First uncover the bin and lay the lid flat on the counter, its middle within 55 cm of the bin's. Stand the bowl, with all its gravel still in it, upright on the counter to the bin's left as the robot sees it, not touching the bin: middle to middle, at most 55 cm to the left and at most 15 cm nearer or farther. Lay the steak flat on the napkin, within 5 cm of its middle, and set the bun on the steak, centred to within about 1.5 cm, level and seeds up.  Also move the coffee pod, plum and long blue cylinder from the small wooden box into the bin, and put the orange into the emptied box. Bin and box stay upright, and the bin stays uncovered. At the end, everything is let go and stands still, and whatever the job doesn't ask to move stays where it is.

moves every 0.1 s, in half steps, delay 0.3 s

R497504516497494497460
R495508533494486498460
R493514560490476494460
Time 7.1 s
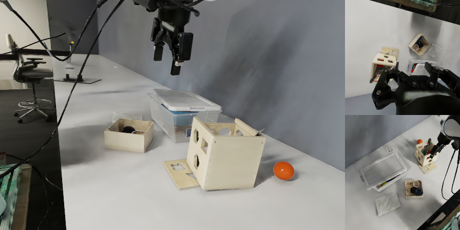C518 R497521401490596524450474582087e386445364

R493520578487466491462
R496520568485468490470
R497524571486466488479
R499524571485464487488
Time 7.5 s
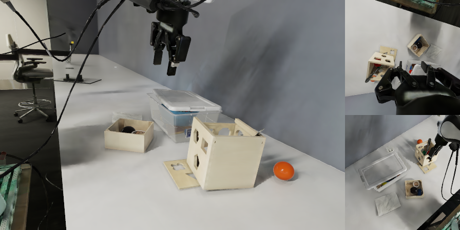C518 R496522405489597523446475581067e387445365

R500522564488466487500
R499522571486464485500
R498522575488462484500
R499520568489466485500
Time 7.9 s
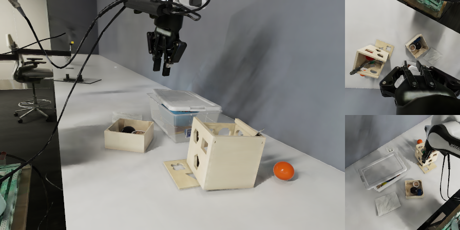C518 R494525417490598515433482572037e388445367

R498520572489464485500
R500522577488462484500
R502518568489464485500
R501520575490464484500
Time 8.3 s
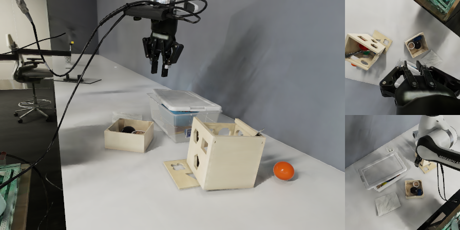C518 R492528430494600508420491560037e390445371

R503518579492462482500
R505516573492464482500
R504516578492464482500
R505518583492462482500
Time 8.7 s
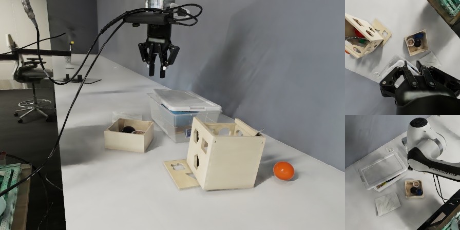C518 R490532442500600502411499546037e392446374

R505514576493464483500
R506514582494462482500
R508514586494462482500
R508512579496464483500
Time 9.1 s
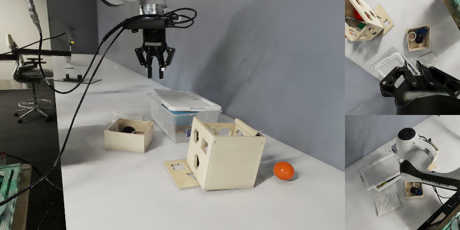C518 R489535453508600500405507530037e393446377

R508514586496462483500
R506514590496460480500
R507512583497464482500
R506512585497464482500
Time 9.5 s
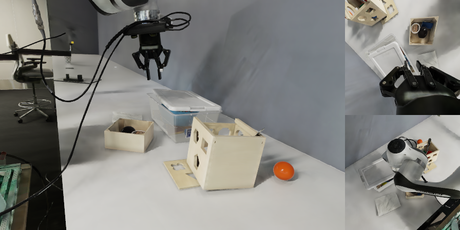C518 R487538465515599499402515514037e395447381

R507510580499466483500
R508508576500468484500
R510506564501474487500
R510504556499478489500
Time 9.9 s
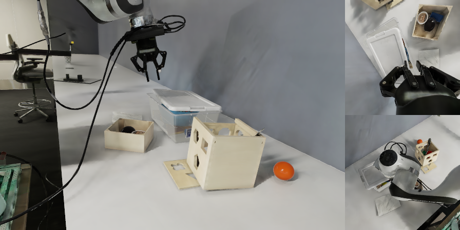C518 R486541476523597502403523497037e397448385

R512502547501480490500
R511500542501482490500
R510498538499484492500
R511498533499486492500
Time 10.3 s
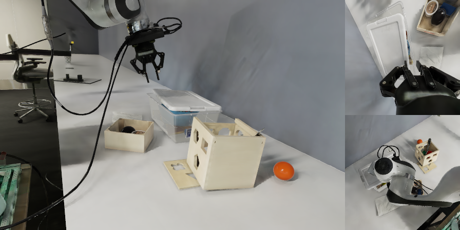C518 R485543485528596505405528486037e399449388

R508498533501486493500
R509498532501486493500
R509498532500486494500
R510496525500490494500
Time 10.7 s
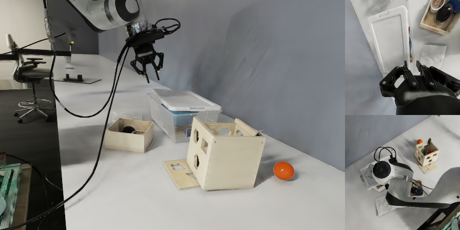C518 R485544488530595507407531481037e400449389

R511494520500492494500
R511494518501494496500
R511494515500494497500
R509494514500494497500
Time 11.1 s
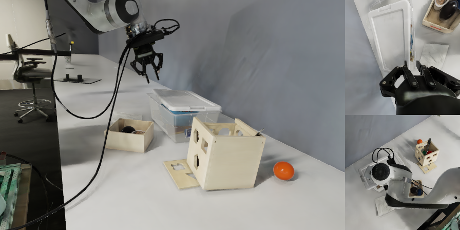C518 R485544491531595508408533477037e400450390

R509494514
R509494511
R506496508
R505498504
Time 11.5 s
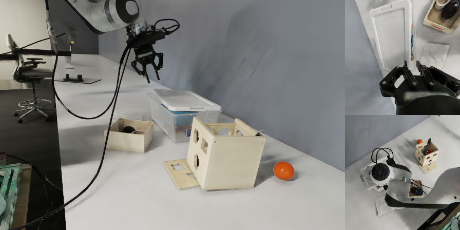C518 R485544491532594508409533477037e401450390

hold
hold
hold
hold
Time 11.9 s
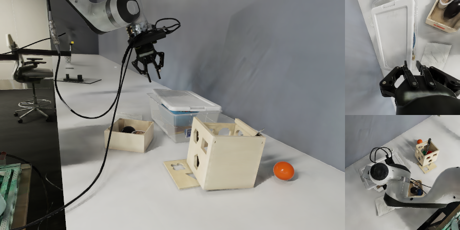C518 R486544493533594509409534475037e401450391

R504514498
R508528499
R516550500
R521564500
R524566497
R521554494
R517544493
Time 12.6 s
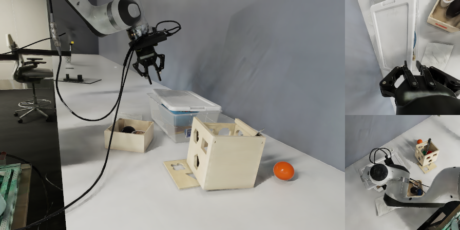C518 R487547494533594509410534473037e403451393

R514532493
R511526494
R510522495
R510522495
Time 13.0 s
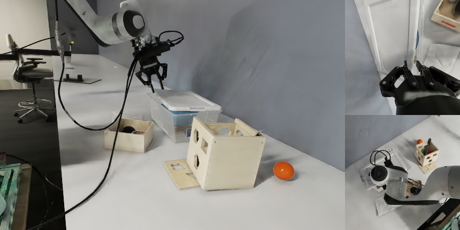C518 R490555494532594509410533472037e406453396

R511522494
R511522494501506498500
R511520494501506498500
R508514494503506500500
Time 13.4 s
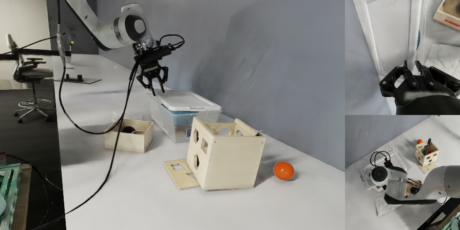C518 R491558495532594509410533472037e408454397

R505508494503506500500
R505502494503508500500
R504502493501508498500
R504502493501508498500
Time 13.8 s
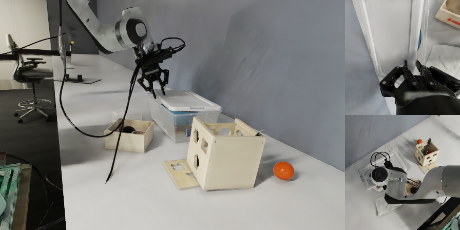C518 R492561495532594509410533471037e409455398

R504502493501506498500
R502502491
R501502493
R498502496
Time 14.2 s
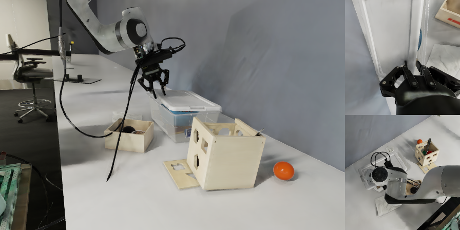C518 R492561495533594509410534472037e409455398

R495502496
R494502498
R494502498
R494500498
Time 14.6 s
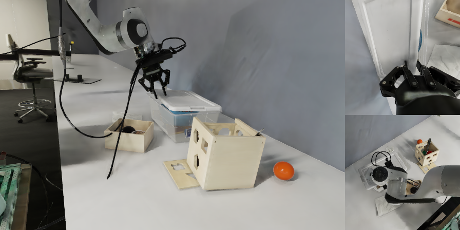C518 R493561494533594509410534474037e409455398

R494500498
R494500498
R494500498
R494500498
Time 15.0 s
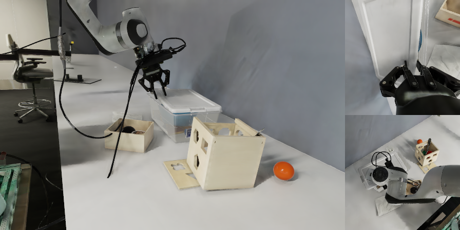C518 R493561494533594509410535474037e409455398

R494500498
R497500497
hold
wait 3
R500500497500502500463
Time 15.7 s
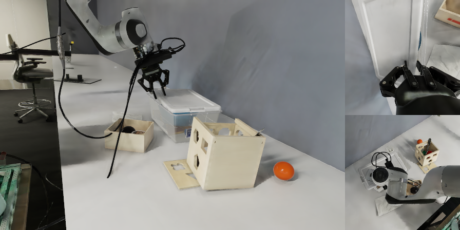C518 R492561494533594509410535474037e409455398

R500500497500502500463
R500500497500502500464
R500504497499502502471
R501506498499502502471
R501504498499502502471
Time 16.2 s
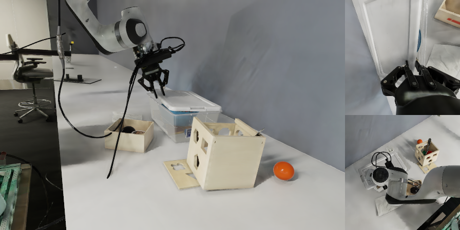C518 R492561494534594510410535474029e409455398

R501504498
R501504498
R501484498
R500464500
R494438529500496500490
R484412558500490500490
R477420588503484500490
R471434610504480498490
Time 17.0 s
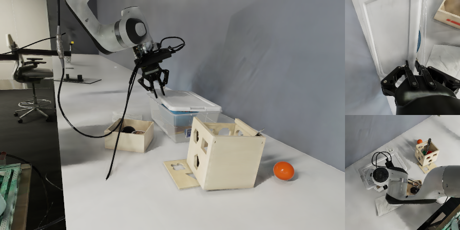C518 R492560494534594509410535474028e408454398

R473456617503478497490
R487474595501480498490
R493486597501480498490
R496486602500478497490
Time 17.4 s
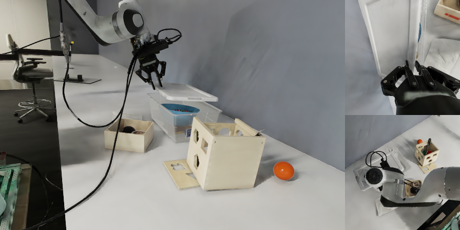C518 R488552502534593511411536472028e407455399

R494484614501476496490
R497480598501480496490
R496480600501480496490
R496480605500478494490
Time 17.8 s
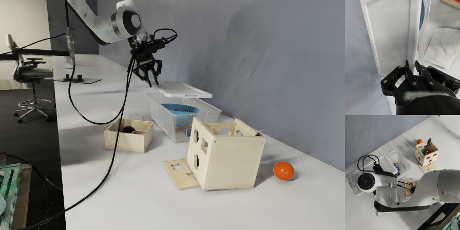C518 R484553513533594513413535466028e409457404

R494478614501476493490
R497478598502480494490
R497480601502478494490
R496480605502478494490
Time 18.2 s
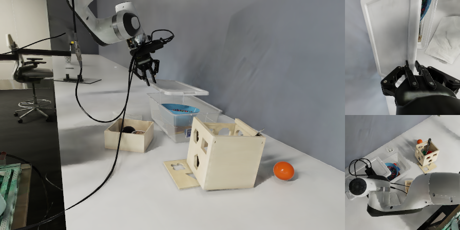C518 R481554524533593516415536461028e411461410

R494478614502476494490
R497478598501480496490
R496480602502480494490
R496480605502478494490
